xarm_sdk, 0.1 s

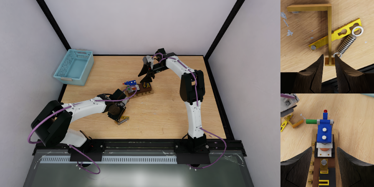R 402 -6 151, -26 93 -25, 96 26 0, 48. L 167 142 29, 13 -17 -98, -50 -86 8, 21. Camera -119 -3 849, 50 0 -86, 0 -100 0
right.set_servo_cartesian([402.2, -5.9, 151.4, -179.1, -75.7, 104.4])
right.set_gripper_position(459)
left.set_servo_cartesian([167.2, 142.3, 28.6, 175.2, -11.3, -29.2])
left.set_gripper_position(196)

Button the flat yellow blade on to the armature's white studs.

right.set_servo_cartesian([402.3, -6.1, 151.2, -179.0, -75.7, 104.4])
right.set_gripper_position(464)
left.set_servo_cartesian([171.7, 137.3, 21.4, 174.7, -11.8, -29.0])
left.set_gripper_position(189)
